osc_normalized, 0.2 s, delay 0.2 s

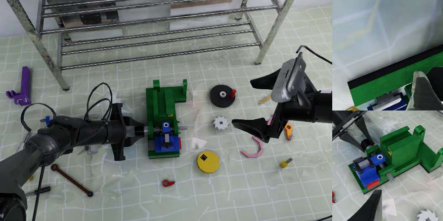R 335 -149 216, 49 65 -58, 81 -59 3, 100. L 381 96 44, 26 -66 -71, 91 -7 40, 26. Camera 92 59 676, 47 -7 -88, -14 -99 0

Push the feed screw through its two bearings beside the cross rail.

[0.000, 0.000, 0.000, 0.000, 0.000, 0.000, -0.99, -0.004, 0.007, -0.004, 0.000, 0.000, 0.000, 0.53]
